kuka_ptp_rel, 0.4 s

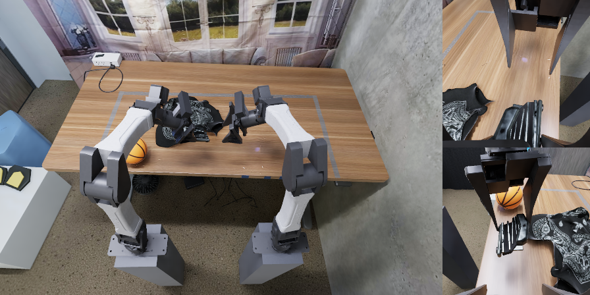R joints 10 103 86 -49 -61 -66, 366 -58 163, 5 90 -44, 100 -3 4, 72. L joints -12 97 82 -43 46 54, 368 69 159, 20 -79 -59, -98 -20 -6, 60. Camera -187 -11 887, 56 -3 -83, -2 -100 3

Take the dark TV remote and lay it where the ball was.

R: GRIP(72.5)
L: PTP_REL {A1 -1.26, A2 0.05, A3 -1.02, A4 1.27, A5 -0.14, A6 -0.47}
L: GRIP(47.5)
